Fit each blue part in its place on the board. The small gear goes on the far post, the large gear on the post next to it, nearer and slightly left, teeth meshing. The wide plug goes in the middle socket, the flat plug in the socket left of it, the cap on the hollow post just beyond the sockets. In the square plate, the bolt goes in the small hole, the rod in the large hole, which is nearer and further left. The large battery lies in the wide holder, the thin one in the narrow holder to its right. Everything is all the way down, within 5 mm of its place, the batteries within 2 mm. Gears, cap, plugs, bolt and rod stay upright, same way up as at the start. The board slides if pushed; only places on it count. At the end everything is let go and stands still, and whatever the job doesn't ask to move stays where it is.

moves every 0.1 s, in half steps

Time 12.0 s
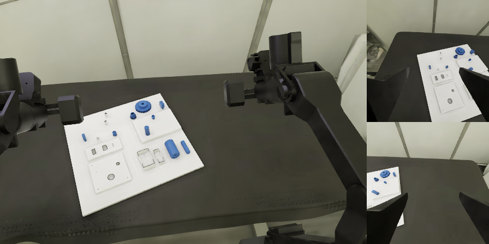C548 R543612376490565576599499514087 L418611358489565575599499515087

R497500504
R489498516500498500500
R478500535498494500500
R464504555496492499500
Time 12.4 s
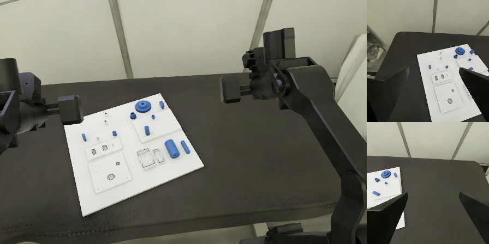C548 R541612380489566575599499515087 L418611358489565575599499515086

R450506569496490499500
R438516579494488499500
R426528589494486499500
R415540593492484499500
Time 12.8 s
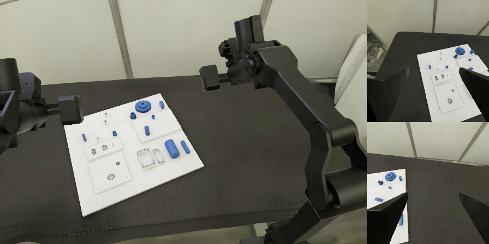C548 R527618397482570570597499525087 L418611358489565575599499515086

R403552593492484497500
R398564588492484497500
R393578581492484497500
R392588573492484497500
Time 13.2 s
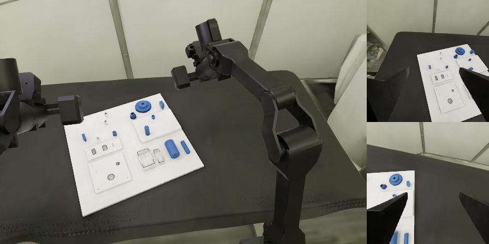C548 R506633414476574562593499536087 L418611358489565575599499515086

R392594561494484497500
R397598547494486499500
R408594537494488497500
R419586525494488497500
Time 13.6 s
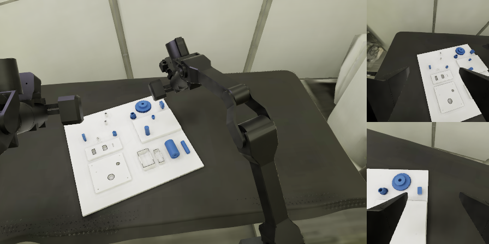C548 R487653423472578556589499546087 L418611358489565575599499516086

R436572517496490497500
R452554510498494500500
R474532508
R489510504
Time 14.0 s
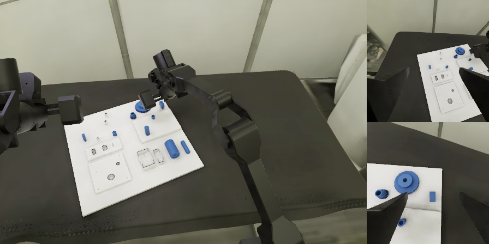C548 R478663424470579553587499549087 L418611358489565575599499516086

hold
R500496502
R500496502
R500498500
R502496500
hold
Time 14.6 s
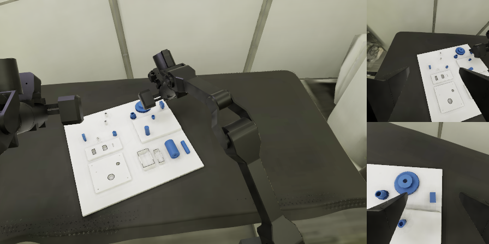C548 R478663424470579554587500549087 L418611358489565575599499516086

hold
hold
hold
R498510502500498500460
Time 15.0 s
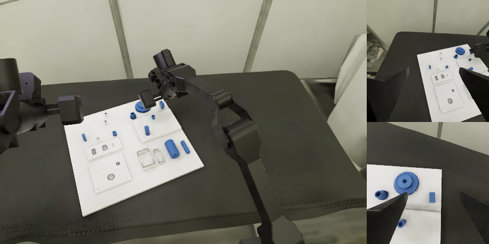C548 R478663424470579554587500549079 L418611358489565575599499516086

R498520502500498498460
R498520500500500498460
R500520500500500500478
R498520502
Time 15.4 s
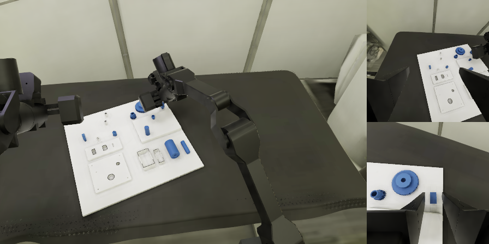C548 R478666425470579554587499549029 L418611358489565575599499516086

R498520500
R500518500
R500518498
R500518498
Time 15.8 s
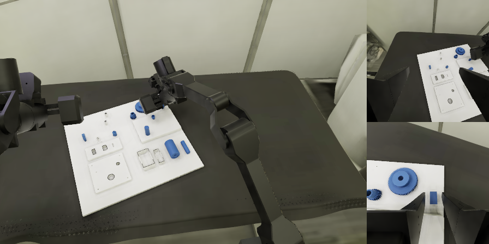C548 R478670425470578554587499549027 L418611358489565575599499516086

R500516500
R500512500
R500510498
R502508498498500498480
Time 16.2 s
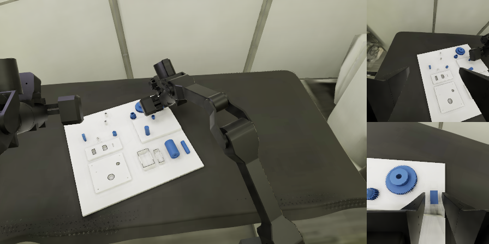C548 R478671425470579554587499549021 L418611358489565575599499516086

R500504498500500500480
R500500500500500500493
hold
hold
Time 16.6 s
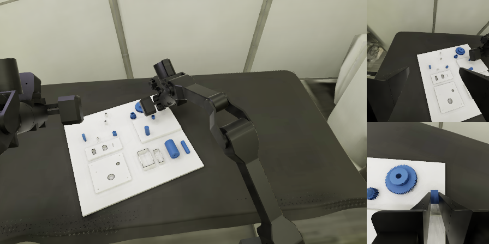C548 R478672425470579554587499549010 L418611358489565575599499516086

R500504498
R500492498
R500478498
R502468500
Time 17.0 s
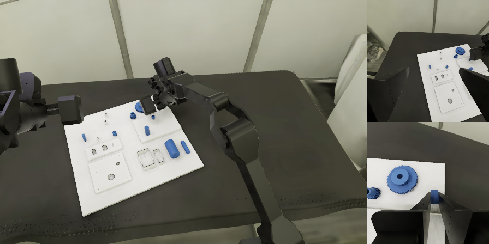C548 R478670424470579553587499549010 L418611358489565575599499516086

R500470502
R500484500
R498494500
hold
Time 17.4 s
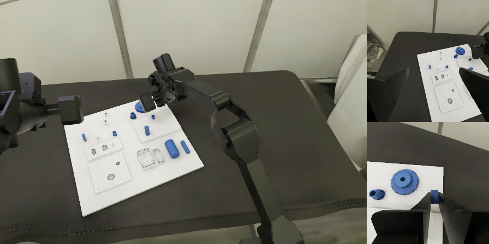C548 R478667424470579554587499549010 L418611358489565575599499516086

hold
hold
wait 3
R495494493 L496500499
R488486486 L494500499
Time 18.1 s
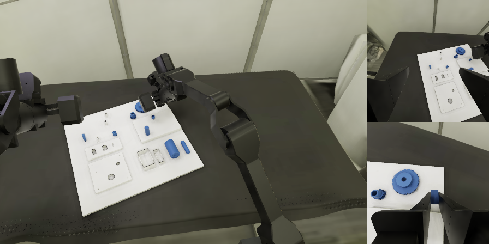C548 R477666424470579554587499550010 L417611358489565575599499516086

R483484481 L490500498
R481484479 L490498498
R483484481 L492498499
R488488486 L496500499
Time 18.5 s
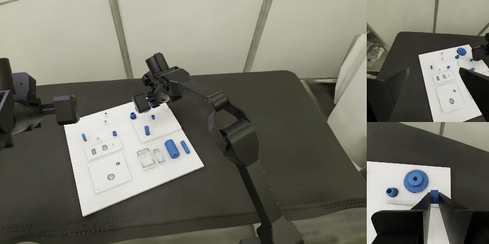C548 R474663420470579554587499550010 L416610358489565575599499516086

R488492486 L492500499
R487494484500504500500 L488498498
R480494476 L488500498
R482494477 L490498498
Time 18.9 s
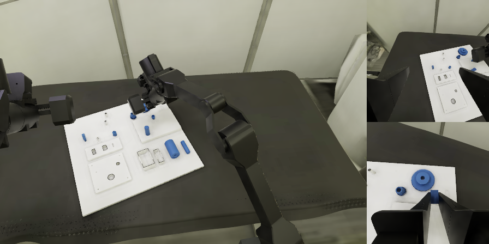C548 R470661416471579554587499549010 L414610358489565575599499516086

R481492479 L488500498
R483492481 L490498500
R481492479 L488498500
R487492484 L492500499
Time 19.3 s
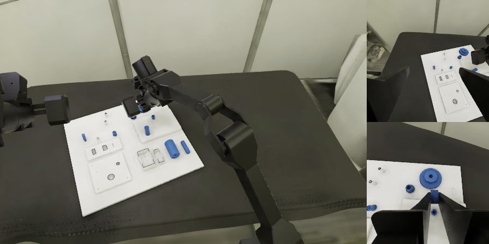C548 R467660413471579554587498548010 L412610358489565575599498516086

R485496483500502502500 L490500498
R483496481 L488500498
R482498477 L486498498
R479498478 L488498498
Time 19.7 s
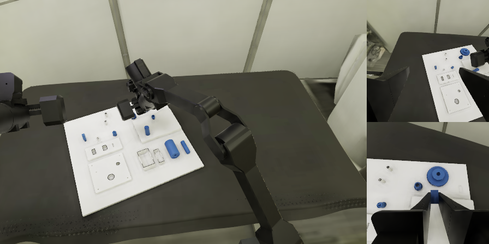C548 R463659408471579555588499548010 L409610357489565575599498516086

R481498479 L486498500
R479496478500502500500 L486498500
R479498478 L488500498
R479496478 L488500498
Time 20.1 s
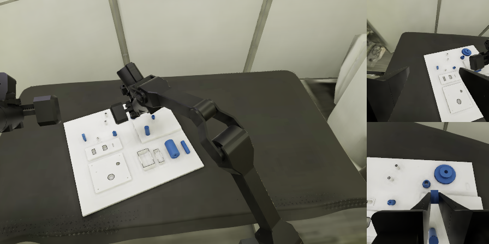C548 R459659404472579555588499547010 L407609357489565575599498516086

R483498481 L488500498
R481500479500502500500 L490500498
R481502479 L490498498
R479500478 L490498498
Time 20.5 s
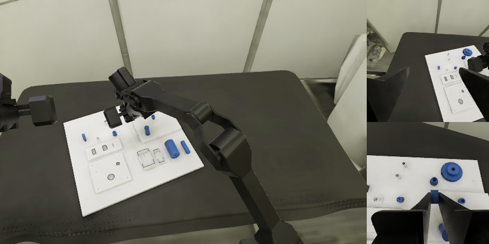C548 R455659400473579555589498546010 L404609356489565575599498516086

R480502476 L488498498
R481500479500502502500 L488498498
R479502478 L490498498
R479500478 L490498498
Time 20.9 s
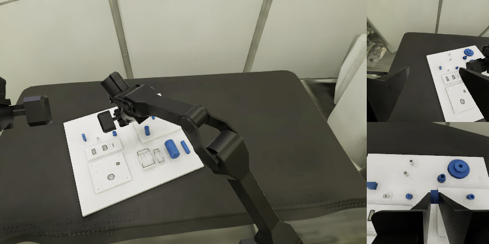C548 R451659395473579555589499546010 L402609356489565575599498516086

R481500481 L492498501
R481504479 L494502499
R481506479500502500500 L494500499
R481508479 L494500499
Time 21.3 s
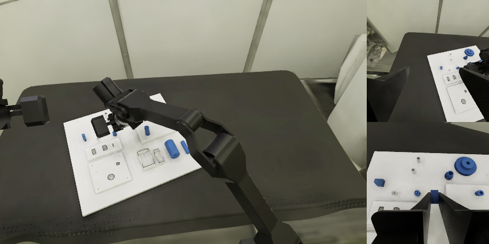C548 R448660392473579556589499545010 L401609356489565575599498516086

R479504478 L494500499
R479504478 L496500499
R479506478500502500500 L494500499
R481504479 L494500499
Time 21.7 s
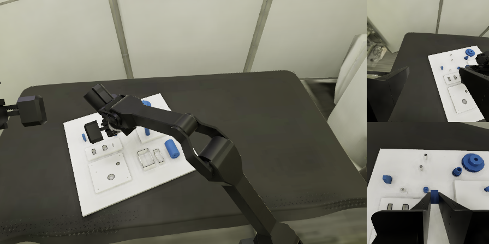C548 R443661387473579556590499544010 L399608355489565575599498516086

R481504479 L494500499
R481506481 L496498499
R483506481498502500500 L496500499
R485506483
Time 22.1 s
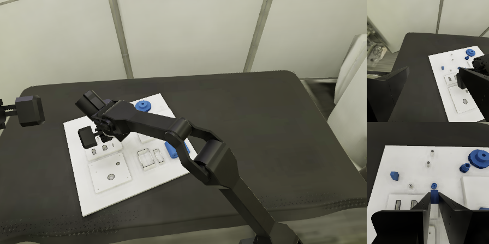C548 R440662383474579556590499544010 L399608355489565575599498516086

R486506485 L498502500
R488506486
R488502488 L498498500
R490502490 L496500499
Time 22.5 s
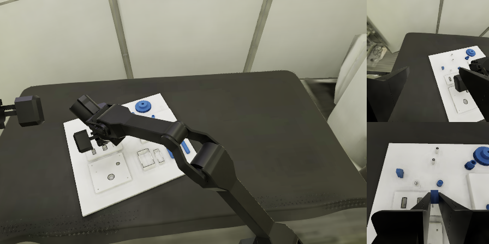C548 R437663380474579556590499543010 L398608355489565575599498516086

R490504490
R493504493
R493504493
R493502493
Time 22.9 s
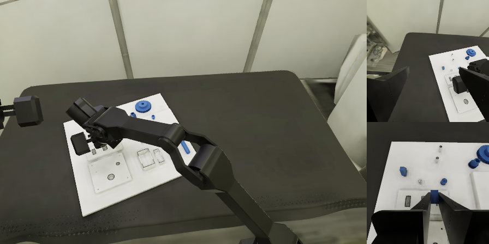C548 R436664378474579556590499543010 L398608355489565575599498516086

R495502493502502500500
R493502493
R493506493
R495504495
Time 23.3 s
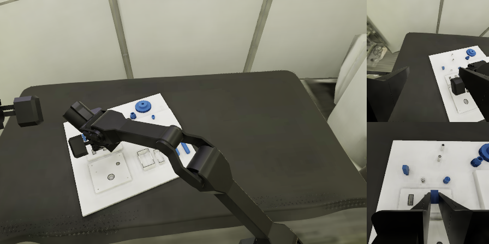C548 R435665377475579557590498543010 L398608355489565575599498516086

R495504495
R495504495
R493502493
R493502493
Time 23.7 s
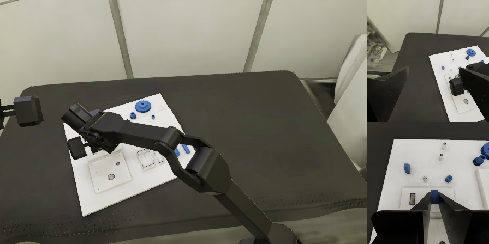C548 R434666376475579557590498543010 L398608355489565575599498516086

R493502495
R493504495498502502500
hold
hold
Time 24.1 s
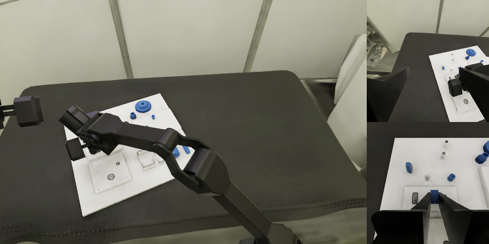C548 R433666375475579556591499542010 L398608355489565575599498516086

hold
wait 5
R500506500498500498500
R500512502499500494500
R500510502
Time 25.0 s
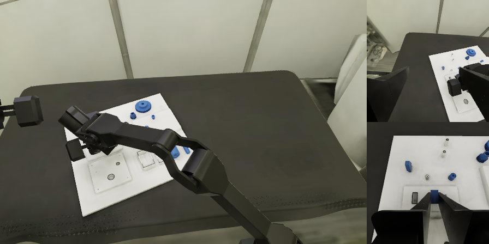C548 R433668375477580556591498542010 L398608355489565575599498516086

R500508502499500496500
R500510502497500495500
R498508500
R502510502497500495500
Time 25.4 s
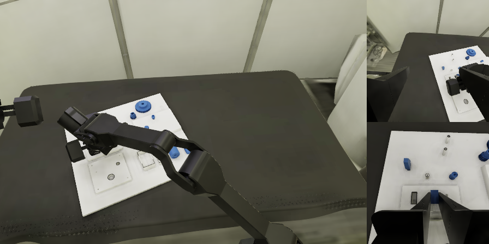C548 R432669375479581554591496542010 L398608355489565575599498516086

R502508500497500493500
R500508498495498491500
R500508500497500493500
R502506500
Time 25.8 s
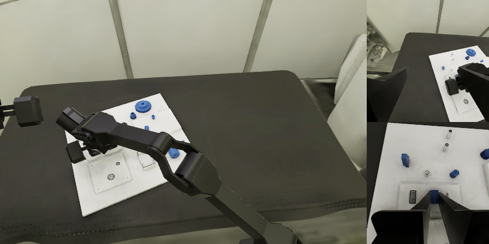C548 R433671375482583552590493542010 L398608355489565575599498516086

R502506500
R504510501
R502508500
R498502500
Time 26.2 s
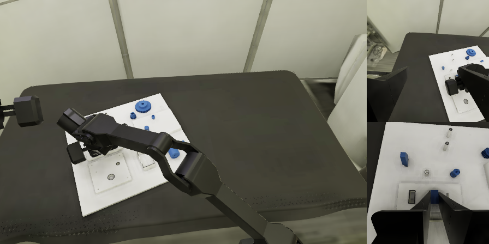C548 R433672375482583553590493542010 L398608355489565575599498516086

R494504497
R492504499
R494504499
R498502500505500509500
